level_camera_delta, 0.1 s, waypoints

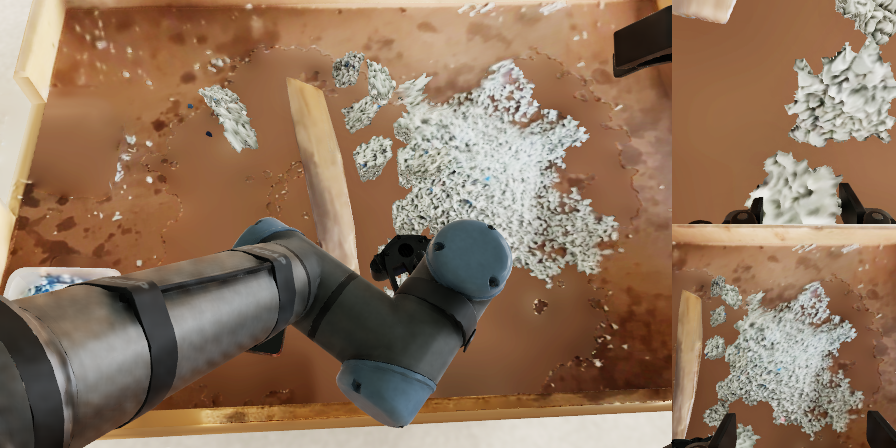R 292 334 333, -3 87 49, 100 -1 8, 88. L 134 753 199, -1 100 0, 91 1 41, 52. Camera 767, 3 89 46, 100 -3 0

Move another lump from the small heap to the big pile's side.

R500500500500500500501 L500498500500500500517
